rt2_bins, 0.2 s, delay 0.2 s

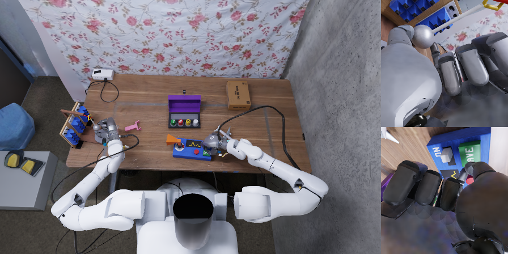R 383 -103 78, 0 -1 -100, -85 -52 0, 0, tips -48 -160 222, -50 -164 224, -21 -142 134, -1 -145 130, 17 -145 120. L 501 533 131, 17 98 -7, 98 -16 14, 35, tips -78 145 216, -79 193 217, -35 150 115, -16 152 116, 7 158 113. Camera -142 16 1306, 49 -2 -87, 0 -100 2

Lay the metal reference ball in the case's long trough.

0 128 128 128 128 128 128 255 128 128 128 128 128 128 128 128 128 128 128 128 128 128 128 127 122 131 128 128 128 255 128 128 128 128 128 128 128 128 128 128 128 128 128 128 128
